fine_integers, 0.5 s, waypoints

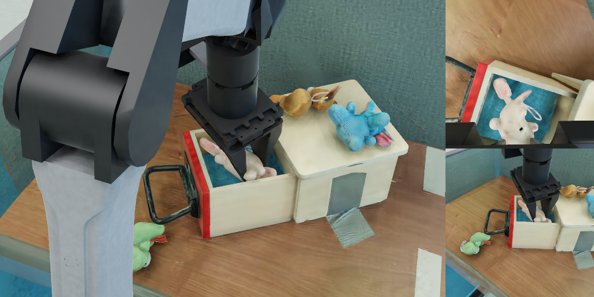R 353 -22 83, 18 7 -98, 83 -54 12, 26. Camera -181 -201 652, 67 27 -69, 38 -93 0
35277,-2202,8291,27168,14939,3047,2615

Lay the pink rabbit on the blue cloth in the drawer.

35600,-2211,7754,27151,14932,3046,4568
